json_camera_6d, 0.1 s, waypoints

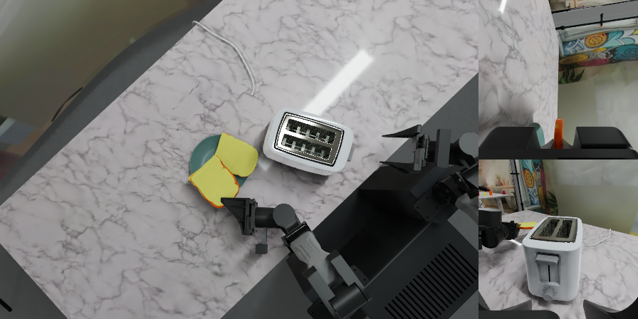R 396 -27 1176, -98 -10 16, 11 -99 6, 68. L -39 115 1227, -99 -2 15, -14 -17 -98, 9. Camera 1320, -1 -6 -100
{"right": {"position": [0.396, -0.027, 1.176], "rotation": [-0.151, -0.077, -0.986, 0.113, -0.992, 0.060], "gripper": 0.068}, "left": {"position": [-0.039, 0.115, 1.227], "rotation": [-0.049, 0.986, -0.161, -0.143, -0.167, -0.976], "gripper": 0.009}}

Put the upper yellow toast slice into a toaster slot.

{"right": {"position": [0.396, -0.027, 1.177], "rotation": [-0.147, -0.075, -0.986, 0.112, -0.992, 0.058], "gripper": 0.068}, "left": {"position": [-0.010, 0.080, 1.139], "rotation": [-0.228, 0.879, -0.418, -0.087, -0.446, -0.891], "gripper": 0.000}}
